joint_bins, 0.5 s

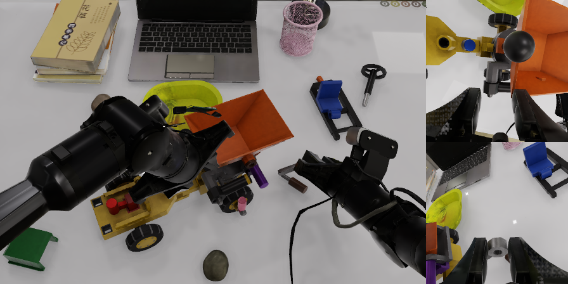R joints 2 89 -35 -35 -27 62, 386 -220 105, 81 27 -52, -2 -87 -49, 20. L joints -45 108 -95 3 58 -78, 330 -19 171, 33 -30 -90, 42 -80 42, 30. Camera 6 -37 726, 56 -1 -83, -1 -100 0

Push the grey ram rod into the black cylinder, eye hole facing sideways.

125 129 133 112 102 127 0 127 127 129 127 128 129 88
